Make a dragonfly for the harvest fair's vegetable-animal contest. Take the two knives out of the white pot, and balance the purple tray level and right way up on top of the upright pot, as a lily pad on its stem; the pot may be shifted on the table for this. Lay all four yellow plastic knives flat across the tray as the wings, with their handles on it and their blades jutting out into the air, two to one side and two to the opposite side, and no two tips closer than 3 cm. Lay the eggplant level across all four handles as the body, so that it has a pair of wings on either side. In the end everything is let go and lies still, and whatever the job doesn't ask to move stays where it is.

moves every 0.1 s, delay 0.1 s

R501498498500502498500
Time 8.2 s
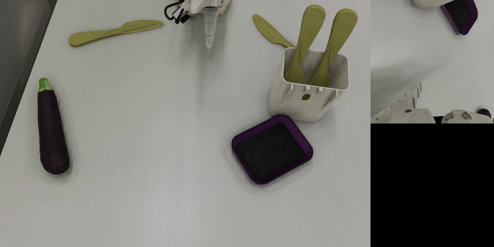C565 R510609334501578437526560576115

R502495495500504496500
R505491490503508491484
R507487486504512487484
R510485483507515485472
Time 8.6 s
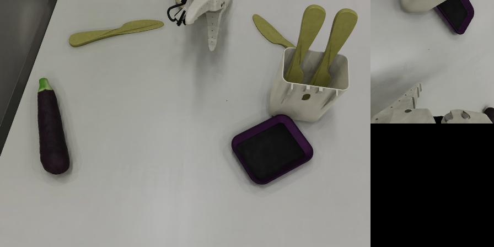C565 R511608332503581441539554575106

R513483481508518483481
R514483481509519484471
R515483482510520485480
R516483483510520486471
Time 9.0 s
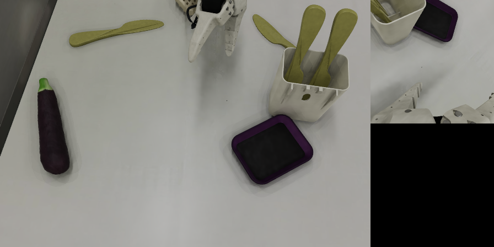C565 R516602324508587451570531565073

R516484483510520488480
R517484484510521489473
R518484486510521490482
R518487490508518492479
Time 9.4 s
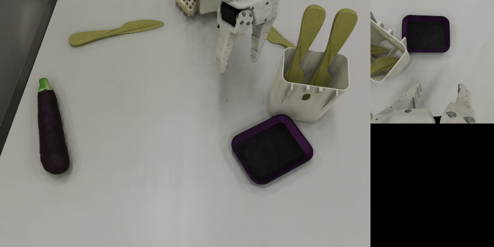C565 R522596317510592463591507541040

R516490493507516493487
R514492498506514495487
R513495501506511496493
R511498504505508497495
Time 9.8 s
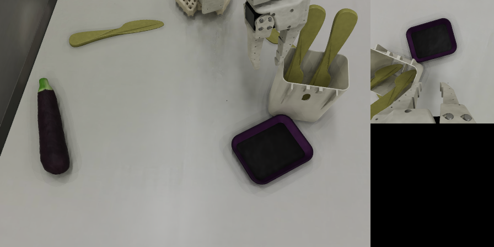C565 R529594315511595471598495519021

R509499505503507498500
R506498504502505498500
R503498503
R502497502
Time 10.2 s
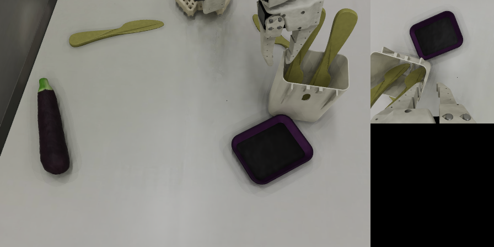C565 R532594316511596476599491510018

R501497501
R500497501
R500497501
R500497501
R500498500
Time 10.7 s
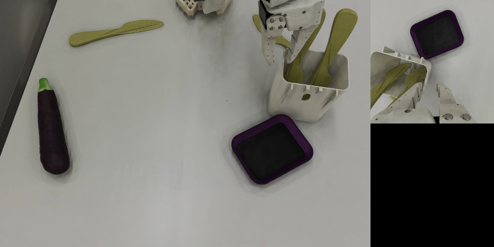C565 R532594317511596476599491509018

hold
hold
R500501500501501500500
R501503500502502500500
R501506500503504500500
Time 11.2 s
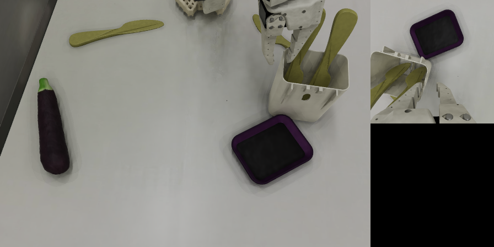C565 R532594317511596476599491508018

R501510500504505500500
R501513499504506500500
R502516499504507500500
R500514500503509499500
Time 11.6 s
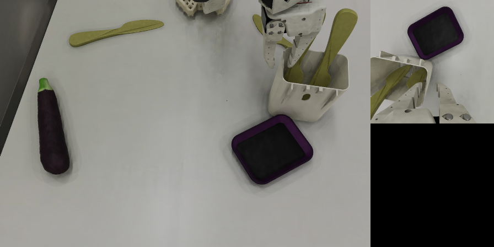C565 R533596316510597478599490499018

R497511501502511499500
R496507501502508499488
R497504501502505500488
R498503501501503500489
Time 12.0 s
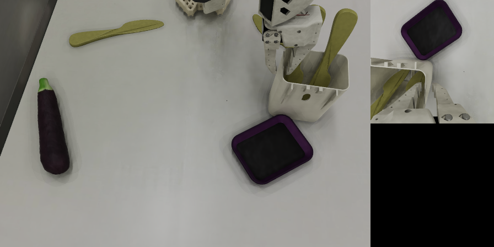C565 R533600317509598480599488488008

R498503500
R497502502501499501500
R496500505501497501500
R494494507500495501500
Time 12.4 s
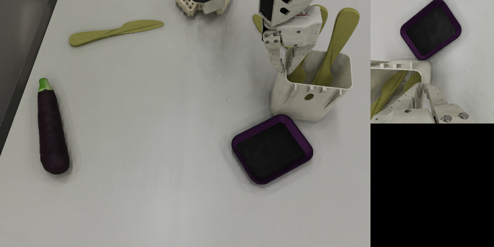C565 R533600317509598480598488487002

R492489508499494501499
R487488506498494501499
R483490504498495502499
R479494501498497503499
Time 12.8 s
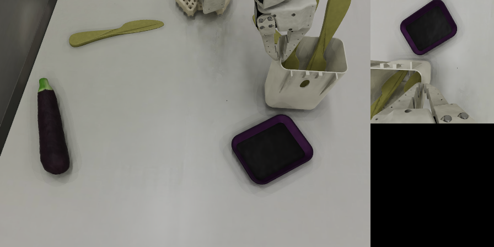C565 R529596319509597479599490495002

R476497499499498503499
R472497497499501503499
R471497495498502503499
R470499495499504503499
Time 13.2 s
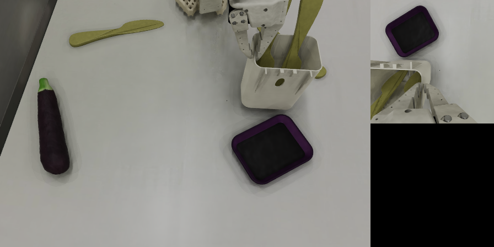C565 R519594318505597477600494497002

R469500495500506503499
R466501494499508503499
R464500492497510502499
R464499492496510502499
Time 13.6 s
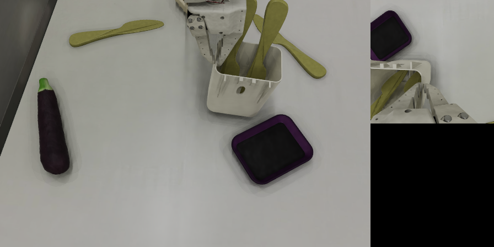C565 R506595317499598479599498487002

R465499493496510503499
R466500493497510502499
R466501493497509502499
R467502494497508503499
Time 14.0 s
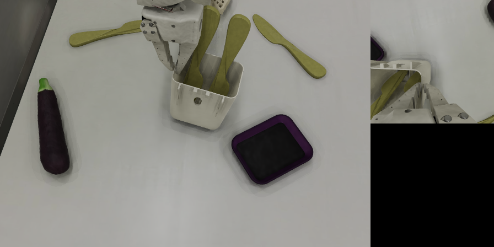C565 R493596315494597478596500473002

R469503494497508502499
R474504495498507502499
R478506496499505501499
R485508497502503500499
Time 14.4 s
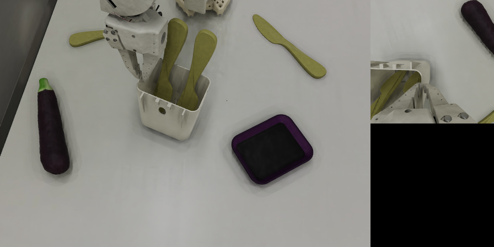C565 R482597314490597478593501462002

R491509498503501499499
R496508499503500499499
R498509501503500499499
R498508501503499499499
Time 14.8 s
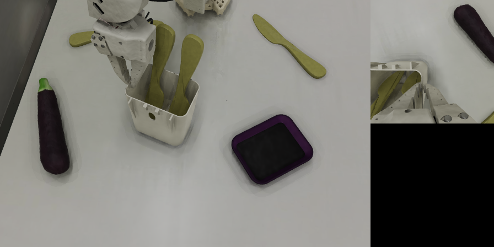C565 R479598312489597478592501460002

R498506501
R498506502503500499499
R499506501
R499506501
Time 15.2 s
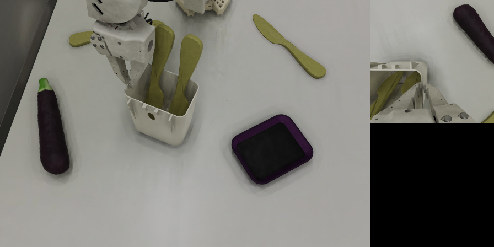C565 R479598312489597478592501460002

R499506501
R500505501
R500504501
R500503501
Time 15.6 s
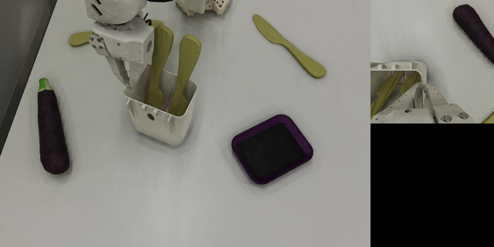C565 R479599312489597478592501460002

R500502501
R500502501
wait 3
R500501500501499500514
R499501500501499500506
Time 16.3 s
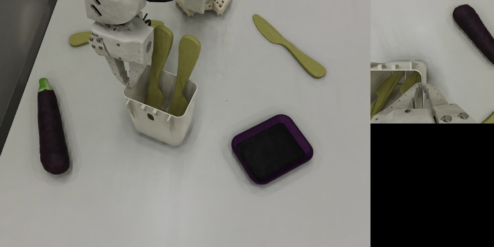C565 R479600312490597479592501460003

R499498499499499501505
R499493498497498502500
R498494497498494502510
R497493495498490503509
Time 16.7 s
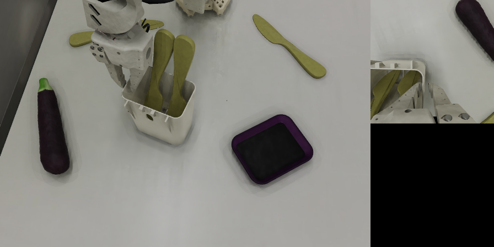C565 R479602313491598483593502464010

R497483496494489506507
R497473497488490509500
R499463504483496511506
R502458512480502510505
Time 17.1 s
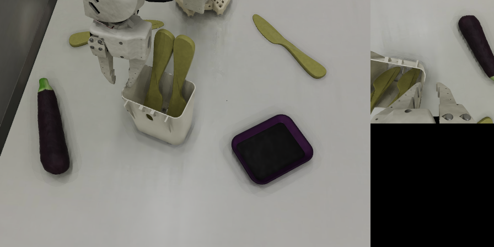C565 R478596312487596474597507477018

R505457520479507508510
R508458524479510506508
R511468523482508504509
R513477522486505503505
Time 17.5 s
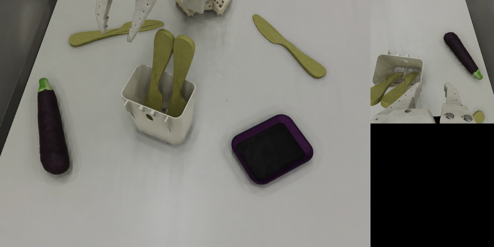C565 R481580320474584452594510468029

R514488518490502502500
R515496516493500501500
R514505513495498501500
R514510509494496501500
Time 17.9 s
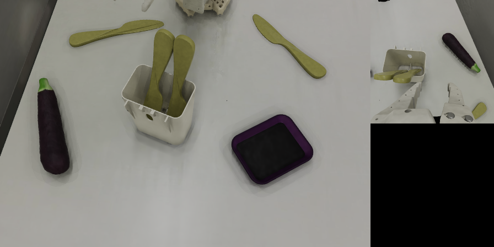C565 R486578327471578444593509464032

R512512503490496503500
R510512499486496504500
R508513494480496506500
R507514489475496507500
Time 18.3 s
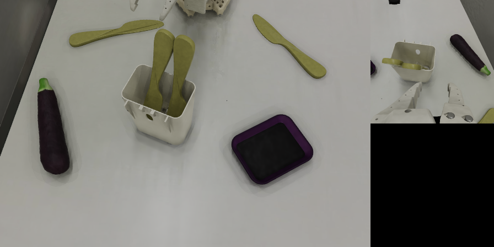C565 R490584328471568433595509469032

R507513487475496505500
R506511486476496505500
R505506491482497503500
R503502495488498501500
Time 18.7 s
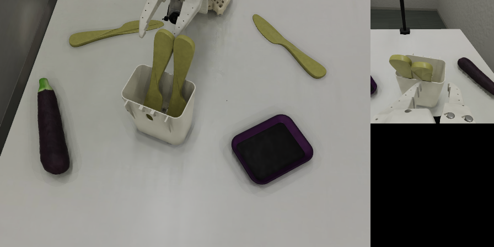C565 R492590323471541414596508472032

R502498497493499501500
R501497499496499500500
R501495499497500500500
R501495499
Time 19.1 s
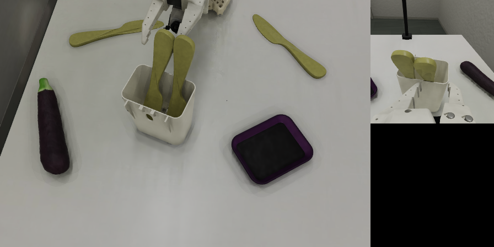C565 R492592322471536411596507472032

R501495499497500500500
R501493500496500500500
R501496500
R500497500
hold
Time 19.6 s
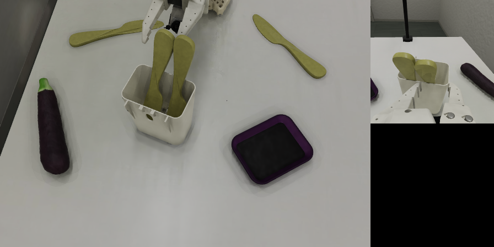C565 R493591322472534410596507472032

hold
R500501499501499501500
R500501498502499503500
R500501497502497505500
R501501495502496507500
R501501492502496506500
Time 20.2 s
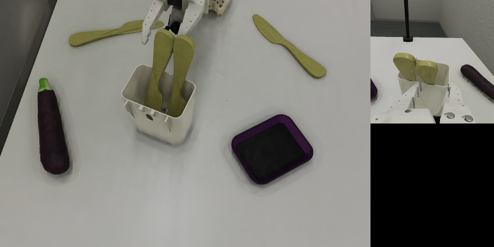C565 R493591321472533410596510474032

R500502491501496506500
R498502490500498504500
R496503489
R496502492501501501477
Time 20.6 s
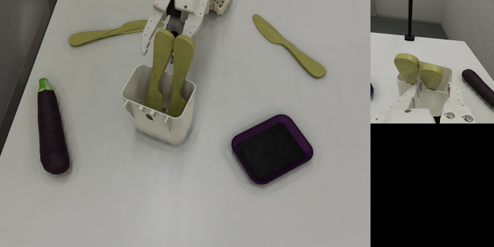C565 R492593317473534410596516477032

R496499495500501501477
R497497497499501501476
R498497499499500501480
R498493501499501501480
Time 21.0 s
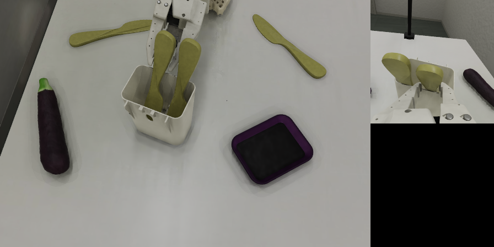C565 R492594315473535410596516478021

R498488501499501501480
R497478503
R496468505499502502490
R495456505498502502490
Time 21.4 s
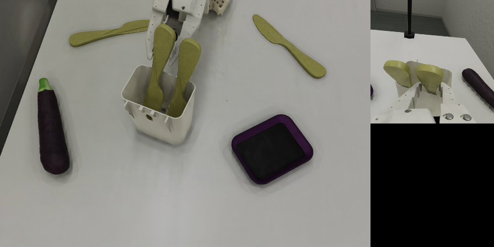C565 R492590316473538411596515477021

R497449504499502501490
R497449504500500505490
R497455504503499509490
R495468505508496518490
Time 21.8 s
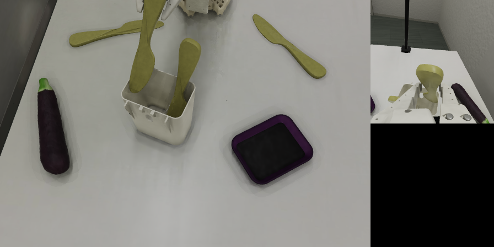C565 R491570318471536411595519477021

R493480505512493525490
R492496505517490531490
R491506506520487537490
R490515507523486538490
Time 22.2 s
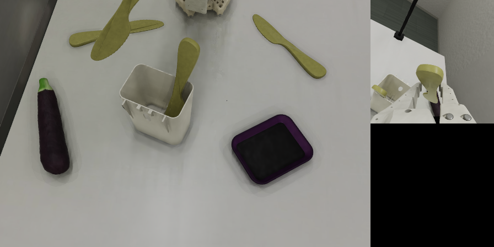C565 R489563320467540415580560497021

R490521508525485538490
R489531508528484537490
R489535509528482537490
R489540510529481536490
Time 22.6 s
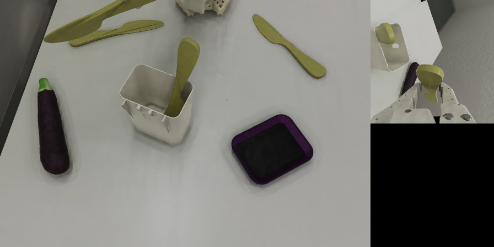C565 R485574323461552424531585542021

R489544511530479535490
R489546511531478533490
R489546511532476531490
R490546512533474529490
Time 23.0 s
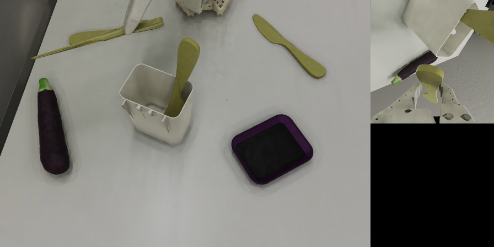C565 R481592327455561435468557576021

R491548513533473527490
R492547513531474523490
R494546513530475519490
R496537510521482512490
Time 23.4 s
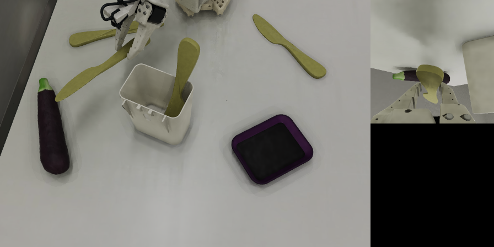C565 R476609331451568445425500566021

R499531508514489506490
R500523506508495502490
R502518505504499499490
R501510503502500499514
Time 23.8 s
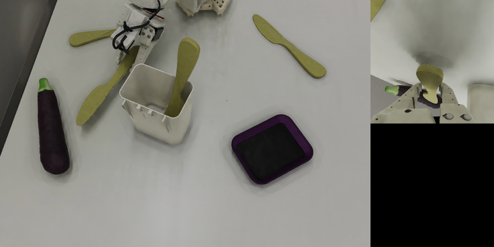C565 R475619332452571449418483554021

R501505503502500499511
R501502503501500500509
R501502503
R500502502
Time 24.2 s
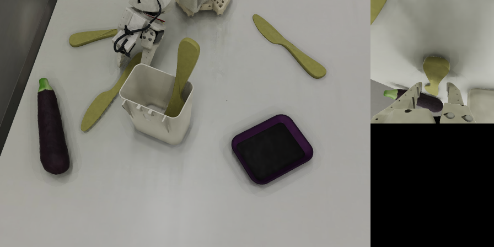C565 R476621333452572450417483554031

hold
hold
hold
hold
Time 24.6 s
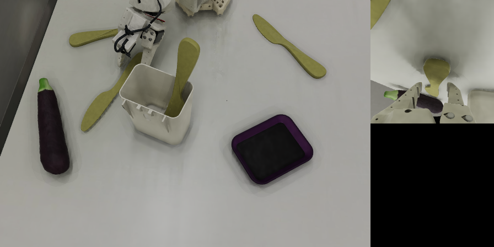C565 R476621333452572450417483554031

R500498501
R500496501
R500492501
R498487500500501500500
R501483497494506496500
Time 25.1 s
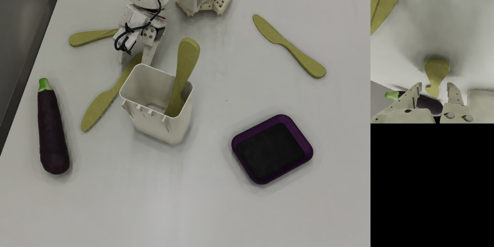C565 R476620334454575452417483554031

R505480496489511492500
R512479494481520484500
R519481494474527476500
R522481495472529472500
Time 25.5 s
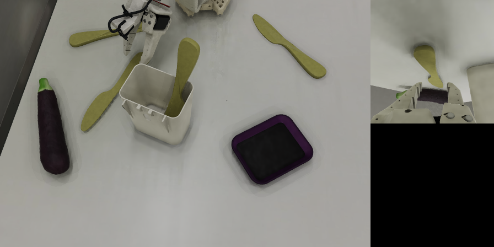C565 R480614334456574449433511574031

R522482497472529469500
R520481496472528468500
R519480494471527467500
R517480490471524466500
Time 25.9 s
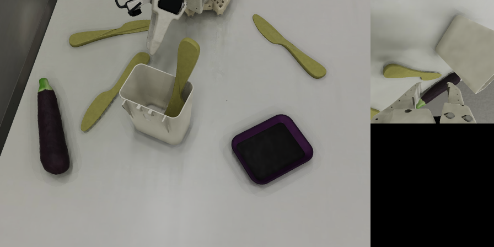C565 R488606332463569437489564576031

R515479488471522465500
R515480485472520463500
R514478481471518462500
R515478479473516460500
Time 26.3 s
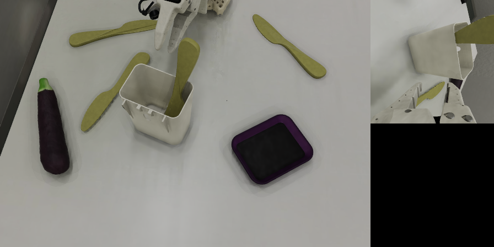C565 R494601327473558423552576539031

R515479480475514458500
R515480482478511460500
R515482485482508463500
R511486489488504475500
